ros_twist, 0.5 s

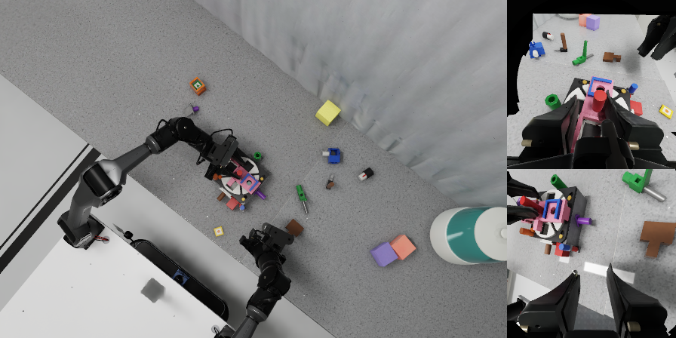R 321 -166 86, 36 44 -82, 19 -90 -40, 36. L 438 0 94, 12 -84 -53, -99 -14 0, 37. Camera 274 -165 1503, 13 9 -99, 61 -79 1

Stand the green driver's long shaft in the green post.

right_twist: {linear: {x: 0.000, y: 0.000, z: 0.000}, angular: {x: 0.00, y: 0.00, z: 0.00}}
right_gripper: {position: 0.036}
left_twist: {linear: {x: -0.001, y: -0.001, z: -0.002}, angular: {x: 0.00, y: 0.01, z: -0.01}}
left_gripper: {position: 0.038}
